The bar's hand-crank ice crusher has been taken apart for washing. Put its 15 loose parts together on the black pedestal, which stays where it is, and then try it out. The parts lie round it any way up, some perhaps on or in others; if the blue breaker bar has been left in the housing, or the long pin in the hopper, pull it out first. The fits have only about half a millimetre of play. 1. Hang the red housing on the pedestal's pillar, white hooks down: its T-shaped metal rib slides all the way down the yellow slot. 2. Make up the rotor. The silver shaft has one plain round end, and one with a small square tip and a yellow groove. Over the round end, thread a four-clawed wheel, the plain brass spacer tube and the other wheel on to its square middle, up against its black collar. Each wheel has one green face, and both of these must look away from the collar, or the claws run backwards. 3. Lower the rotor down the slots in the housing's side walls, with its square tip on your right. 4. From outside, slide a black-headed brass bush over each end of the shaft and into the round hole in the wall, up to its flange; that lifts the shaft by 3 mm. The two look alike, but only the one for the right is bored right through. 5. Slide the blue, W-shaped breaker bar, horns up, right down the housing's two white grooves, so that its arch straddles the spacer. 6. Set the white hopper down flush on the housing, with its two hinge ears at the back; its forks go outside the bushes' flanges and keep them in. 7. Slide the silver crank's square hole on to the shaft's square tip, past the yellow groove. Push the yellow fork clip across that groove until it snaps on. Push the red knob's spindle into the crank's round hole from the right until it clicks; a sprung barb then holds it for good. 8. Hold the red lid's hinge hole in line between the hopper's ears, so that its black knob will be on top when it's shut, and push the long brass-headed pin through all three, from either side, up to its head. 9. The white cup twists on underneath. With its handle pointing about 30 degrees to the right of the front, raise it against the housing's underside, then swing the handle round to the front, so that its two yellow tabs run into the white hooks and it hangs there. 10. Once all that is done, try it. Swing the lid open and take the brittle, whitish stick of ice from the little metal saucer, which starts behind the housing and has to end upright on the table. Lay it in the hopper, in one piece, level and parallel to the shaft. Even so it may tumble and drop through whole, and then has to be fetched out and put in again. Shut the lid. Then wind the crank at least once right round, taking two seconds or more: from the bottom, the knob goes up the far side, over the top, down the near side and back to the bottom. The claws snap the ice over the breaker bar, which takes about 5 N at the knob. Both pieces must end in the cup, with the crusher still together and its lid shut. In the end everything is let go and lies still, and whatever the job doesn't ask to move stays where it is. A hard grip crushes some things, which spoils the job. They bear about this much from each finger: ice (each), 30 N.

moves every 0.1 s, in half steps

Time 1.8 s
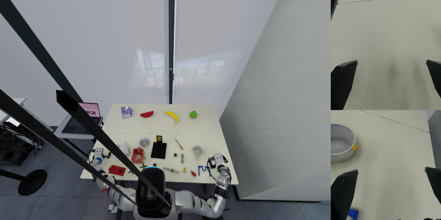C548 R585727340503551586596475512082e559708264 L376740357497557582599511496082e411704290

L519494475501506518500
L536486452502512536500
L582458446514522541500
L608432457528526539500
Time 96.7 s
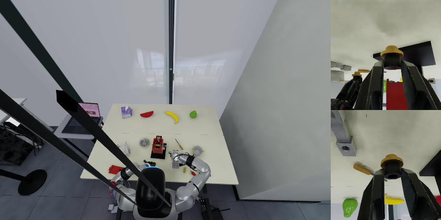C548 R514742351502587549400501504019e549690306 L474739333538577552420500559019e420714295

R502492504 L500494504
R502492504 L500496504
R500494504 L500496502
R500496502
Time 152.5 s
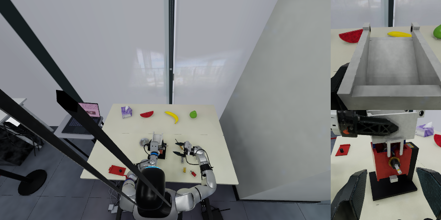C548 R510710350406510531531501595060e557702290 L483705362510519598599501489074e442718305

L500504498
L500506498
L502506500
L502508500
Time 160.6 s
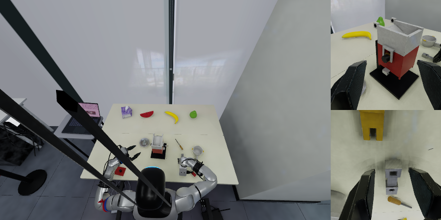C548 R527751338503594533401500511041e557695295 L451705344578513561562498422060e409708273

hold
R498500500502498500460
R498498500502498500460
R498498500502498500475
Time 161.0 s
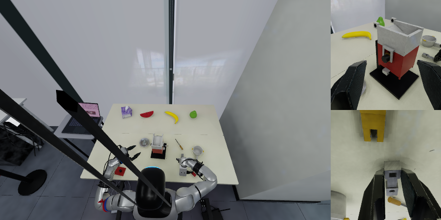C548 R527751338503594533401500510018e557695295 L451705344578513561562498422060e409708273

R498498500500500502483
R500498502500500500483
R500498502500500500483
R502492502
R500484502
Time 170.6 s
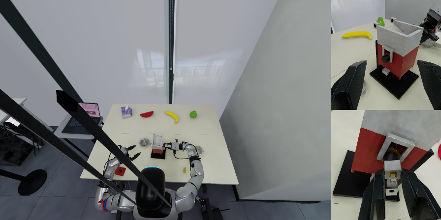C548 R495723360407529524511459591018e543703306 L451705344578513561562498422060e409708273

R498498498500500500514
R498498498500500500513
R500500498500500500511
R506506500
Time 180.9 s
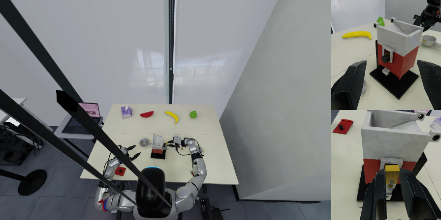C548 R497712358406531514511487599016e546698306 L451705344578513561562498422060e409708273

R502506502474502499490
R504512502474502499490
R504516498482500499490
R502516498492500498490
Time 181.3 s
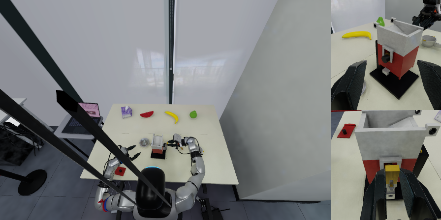C548 R497713359406532512512498599016e544697308 L451705344578513561562498422060e409708273

R500514498
R500510498
R500510498
R502510498
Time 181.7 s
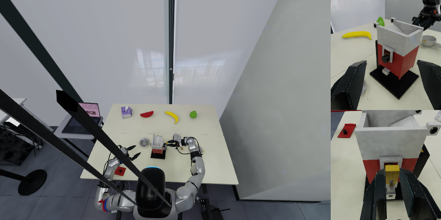C548 R497713359406532512512499599016e544697308 L451705344578513561562498422060e409708273

R502510498
R502510498
R502508498
R502506498
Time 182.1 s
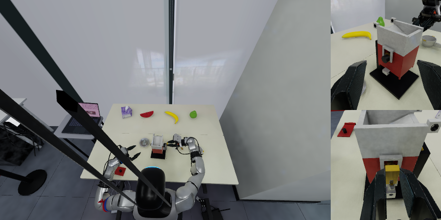C548 R497714359406533512512499599016e544697308 L451705344578513561562498422060e409708273

R500504498
hold
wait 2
R502502500
R502506498
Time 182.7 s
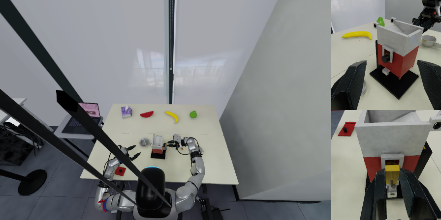C548 R497714358406533511511499599016e544697308 L451705344578513561562498422060e409708273

R502506500
R500506500
R498502502
R496502502
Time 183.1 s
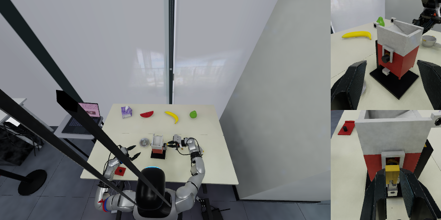C548 R497715358406533511512499599016e544697308 L451705344578513561562498422060e409708273

R494502500
R494502500
R494502502
R498504502
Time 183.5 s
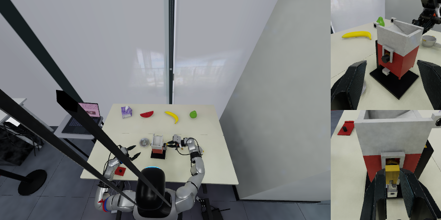C548 R497716358406533511512499599016e544698308 L451705344578513561562498422060e409708273

R500504504
R500500506
R500500506
R502500506
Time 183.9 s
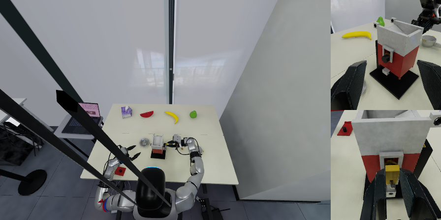C548 R497716359406533511511500599016e543698309 L451705344578513561562498422060e409708273

R502502506
R502502506
R500502502
R500504500
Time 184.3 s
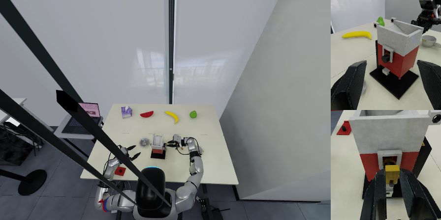C548 R497716359406533511511500599016e542698309 L451705344578513561562498422060e409708273

R500506498
R500508498
R500510498
R500514500
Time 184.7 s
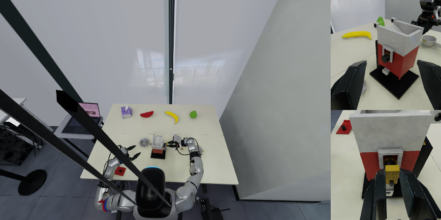C548 R497717359406533511511499599016e542698309 L451705344578513561562498422060e409708273

R500514500
R500510500
R500504500e502492502
hold
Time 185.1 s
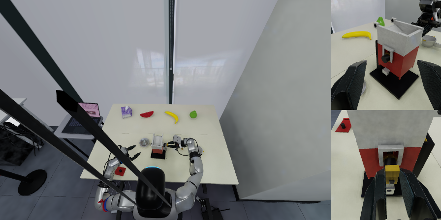C548 R497719359406534511511499599016e542698309 L451705344578513561562498422060e409708273

hold
hold
hold
hold
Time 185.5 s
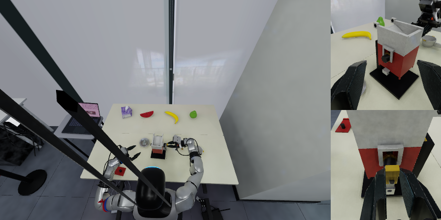C548 R497719359406533511512499599016e542698309 L451705344578513561562498422060e409708273

R500500500500500500514
R500500500500500500513
R500500500500500500510
hold
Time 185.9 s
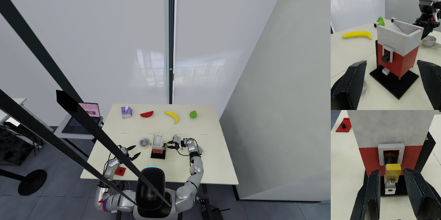C548 R497719359406534511511500599027e542698309 L451705344578513561562498422060e409708273

hold
hold
R514490499
R526484497
R546474496
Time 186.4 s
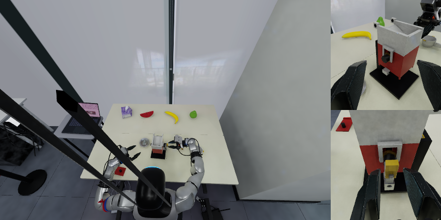C548 R501718359407534511512500599027e544697308 L451705344578513561562498422060e409708273

R556466494
R551484474492508510514
R542508450483516521514
R543524426479528523507
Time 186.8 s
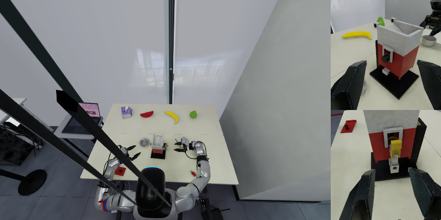C548 R512719353406530517520508598041e552697300 L451705344578513561562498422060e409708273

R546522420483536521500
R557520421488538511500
R559516427494538504500
R567520433500538492500
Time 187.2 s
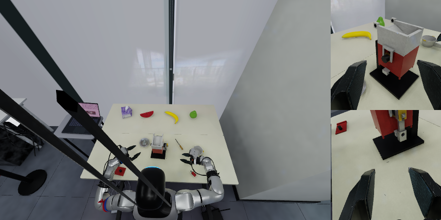C548 R525727337412531537544520588041e563694279 L451705344578513561562498422060e409708273

R569524433499536484500
R569524435501532476500
R571528435501530472500
R571532433498528466500
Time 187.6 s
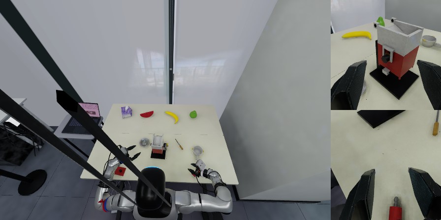C548 R539734323428547552564515575041e565682269 L451705344578513561562498422060e409708273

R573536429498526462500
R563532435496520462500
R555532437494514464500
R532524457495506478500
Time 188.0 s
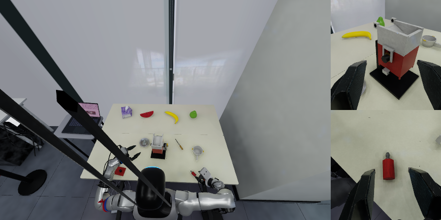C548 R549739313447562558574501567041e564673269 L451705344578513561562498422060e409708273

R515516471496502490500
R505510484
R505512484494502496500
R505512482492500498500
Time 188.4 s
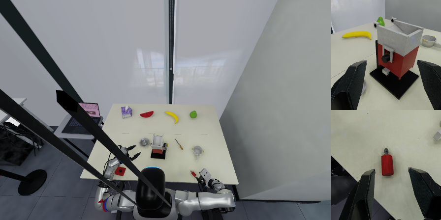C548 R550740313449562559575499566041e564673270 L451705344578513561562498422060e409708273

R503512480492500498500
R505508486
R504506492
hold
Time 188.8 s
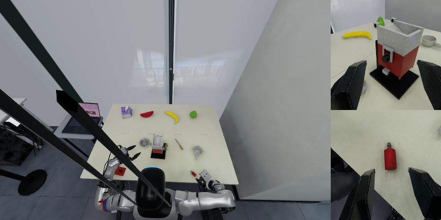C548 R550741311449564558575500566041e564673269 L451705344578513561562498422060e409708273

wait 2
R496512506
R491524512
R485530519502498502500
R487532519
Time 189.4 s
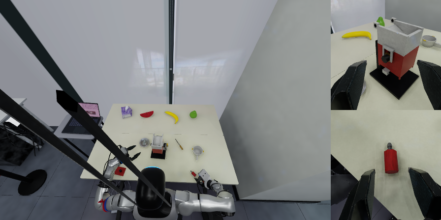C548 R549745313449563558575500566041e565678266 L451705344578513561562498422060e409708273

R489530517
R487524515
R487518515
R487516515
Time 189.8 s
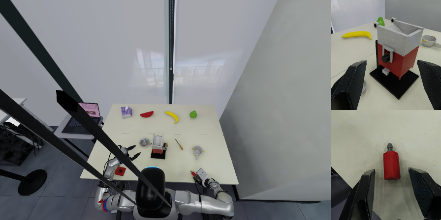C548 R547749315448564557574500567041e565683265 L451705344578513561562498422060e409708273

R490512510
R492508508
R494502506
R496498506
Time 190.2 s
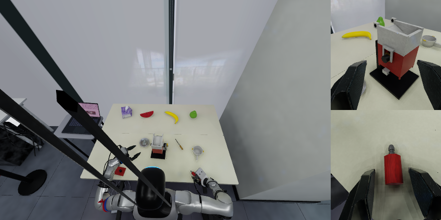C548 R545751316448564557574501567041e565685264 L451705344578513561562498422060e409708273

R498498504500500500460
R498498504500500500460
R496498502500498500475
R496498502500498500483
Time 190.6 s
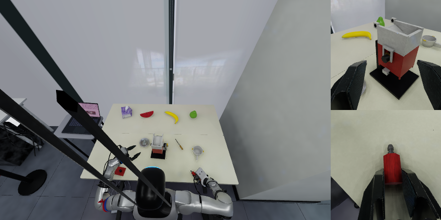C548 R546751317449564558575500566018e565685265 L451705344578513561562498422060e409708273

R496498502500500500483
R498498502500500500483
R498490502
R500484502
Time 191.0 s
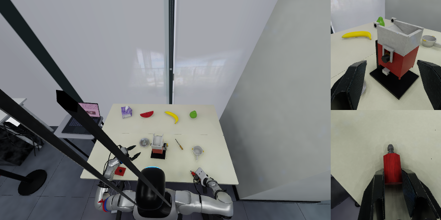C548 R545750316449565556574501567018e565684265 L451705344578513561562498422060e409708273

R500462502
R498442508504502504490
R497452512506502504490
R495472516508502506490
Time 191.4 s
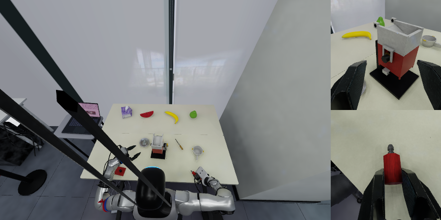C548 R545744315448566555573501568018e565676268 L451705344578513561562498422060e409708273

R499488512506504504490
R500494508
R500494508
R500496506
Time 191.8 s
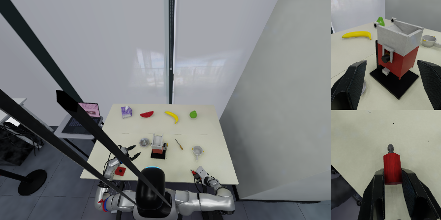C548 R545743316448565556574501567018e564676268 L451705344578513561562498422060e409708273

R502496504
R500498504
hold
hold
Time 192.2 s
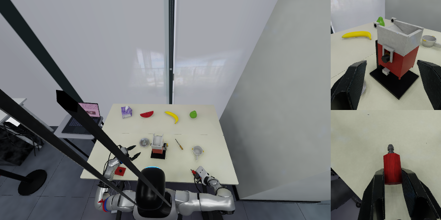C548 R545743317448564557574500567018e565676268 L451705344578513561562498422060e409708273

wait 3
R479496523504500504490
R458492548508500506490
R435490569509492512490
R425492575505486516490
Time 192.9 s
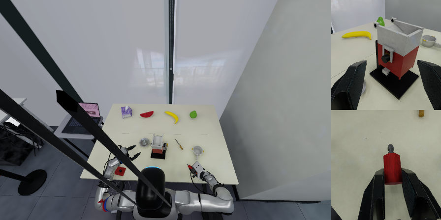C548 R537740328444556561574501568018e565683269 L451705344578513561562498422060e409708273

R421492580499472518490
R423496576495462514490
R429504573492450504490
R431506571492444496490
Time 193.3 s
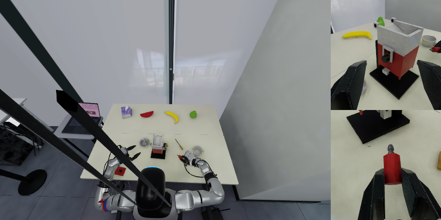C548 R520736344424547545553506585018e561697282 L451705344578513561562498422060e409708273

R439506569495442482490
R447508566499442472490
R458510556502450466490
R470508547506458466490
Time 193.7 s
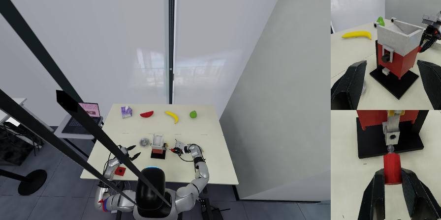C548 R508736356420557518521500598018e549700303 L451705344578513561562498422060e409708273

R491508524505478476490
R502504510501490488490
R506500502
R498494504
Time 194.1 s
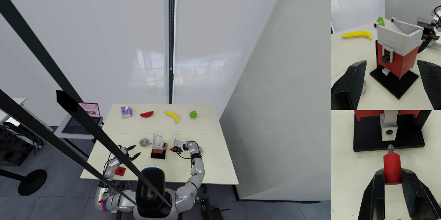C548 R508738358424563513516499599018e544699307 L451705344578513561562498422060e409708273

R492490504
R492488504
R494492502
R496494500
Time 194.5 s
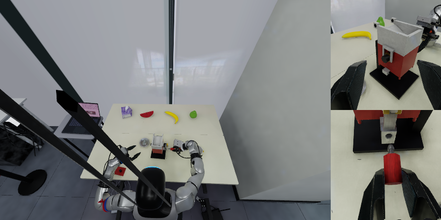C548 R508737358424563513514498599018e543699308 L451705344578513561562498422060e409708273

R498496500
hold
hold
hold
R498498500498500498490
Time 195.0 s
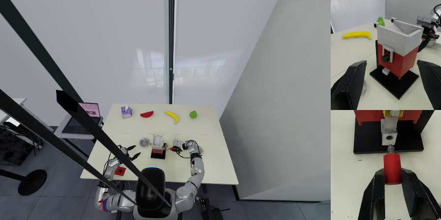C548 R507737358424563512514497599018e543699308 L451705344578513561562498422060e409708273

R494498500496498498490
R494500500492498498490
R494502500492498498490
R496502498494498498490
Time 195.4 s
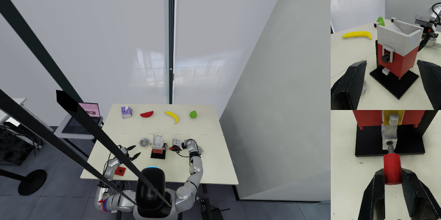C548 R506736358424564509512500599018e541698309 L451705344578513561562498422060e409708273

R494502498
R494502498
R492502500
R490502500
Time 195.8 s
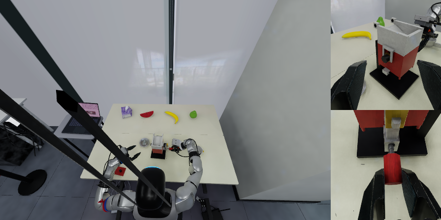C548 R505736358424565508511501599018e541698310 L451705344578513561562498422060e409708273

R490502500
R488502501
R486502501
R484502503498500504490
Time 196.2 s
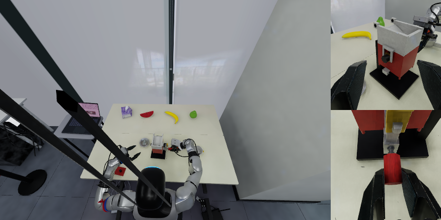C548 R503736358424565507511502599018e540698310 L451705344578513561562498422060e409708273

R482502503500500506490
R484500503500502508490
R486500503500502510490
R484500501500500508490
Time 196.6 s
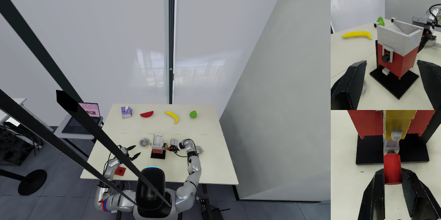C548 R501736358422562508511502599018e539699311 L451705344578513561562498422060e409708273

R486500501500500506490
R490500498
R492500498
R494500498
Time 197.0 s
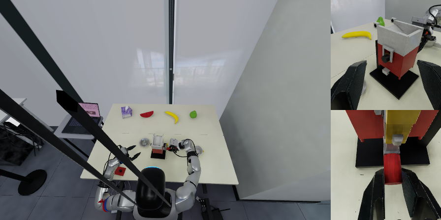C548 R500736359422562508511501599018e539699311 L451705344578513561562498422060e409708273

R496500500
R496500500
R496500500
R496498498
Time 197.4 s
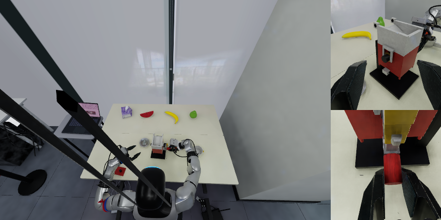C548 R500737359421561508512502599018e539699311 L451705344578513561562498422060e409708273

R496498498
R496498498
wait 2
R500498500
R504498500
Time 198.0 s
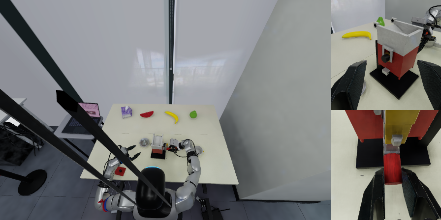C548 R500737358421561508512502599018e539699311 L451705344578513561562498422060e409708273

R508498500
R512500499
R514500499
R518500501
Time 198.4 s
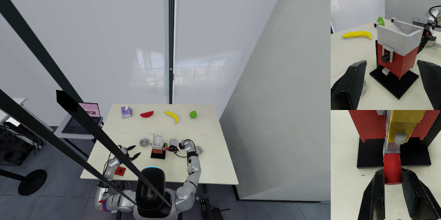C548 R500736358420560507510502599018e539699310 L451705344578513561562498422060e409708273

R516500503
R516500503
R512500503
R510500504
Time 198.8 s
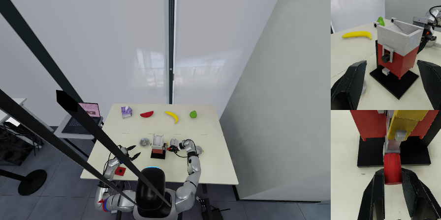C548 R501736358420560507510502599019e539699310 L451705344578513561562498422060e409708273

R512500503
R512500503
R508500504
R508500502
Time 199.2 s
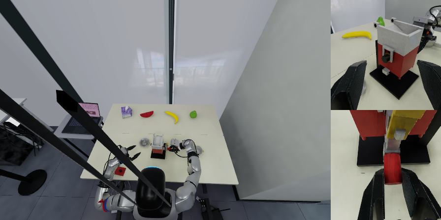C548 R501736358420560507511502599019e539699310 L451705344578513561562498422060e409708273

R506502502
R506502502
R504502502
R504502502
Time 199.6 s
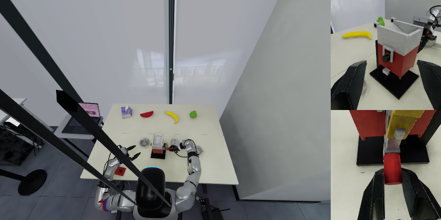C548 R501736358421560508511502599019e539699310 L451705344578513561562498422060e409708273

R504502500500502500514
R502502500500500500513
R500502498500500500510
R492502496
